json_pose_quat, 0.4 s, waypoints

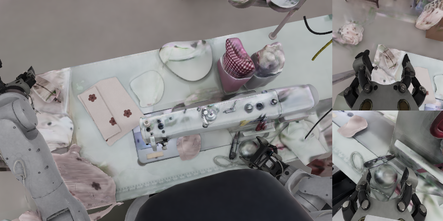R 213 -276 29, 71 45 -54, 59 -80 12, 86. L 578 412 201, 74 20 -64, 26 -97 0, 84. Camera 211 25 1006, 20 -4 -98, -22 -98 0
{"right": {"position": [0.213, -0.276, 0.029], "rotation": [0.100, -0.825, -0.300, -0.468], "gripper": 0.086}, "left": {"position": [0.578, 0.412, 0.201], "rotation": [0.055, -0.899, -0.119, -0.419], "gripper": 0.084}}

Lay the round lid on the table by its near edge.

{"right": {"position": [0.216, -0.275, 0.022], "rotation": [0.100, -0.825, -0.299, -0.469], "gripper": 0.080}, "left": {"rotation": [0.055, -0.899, -0.120, -0.418], "gripper": 0.085}}
